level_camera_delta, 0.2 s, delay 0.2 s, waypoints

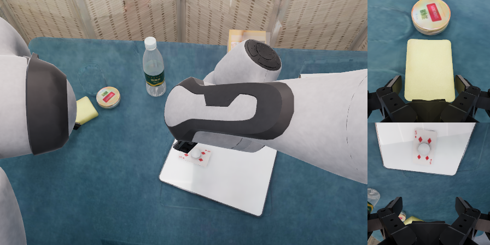R -5 676 375, -40 91 8, -21 -1 -98, 85. L -344 816 504, 40 87 29, 59 0 -81, 85. Camera 832, 0 86 51, 100 0 0

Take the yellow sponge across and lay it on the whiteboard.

R500500500500500500499 L500500500500500500460
